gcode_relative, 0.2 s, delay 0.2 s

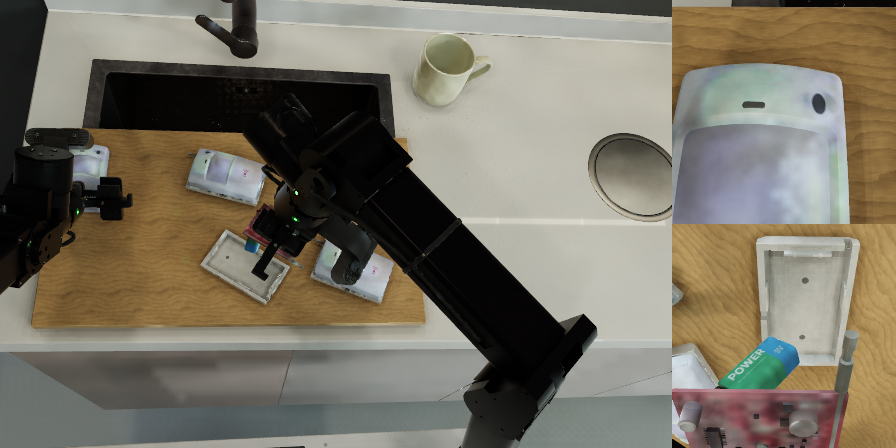R 295 -37 174, 14 22 -97, -85 52 -1, 12. L 419 240 30, 67 -1 -74, -2 -100 0, 69. Camera -5 -6 862, 40 -14 -91, -5 -99 12

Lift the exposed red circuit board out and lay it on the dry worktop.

T1 G91 G1 X2.3 Y-18.1 Z1.1 A0.2 B-0.2 C2.1 S0.0
T2 G91 G1 X0.9 Y-4.0 Z8.7 A0.0 B-0.2 C-3.3 S69.3
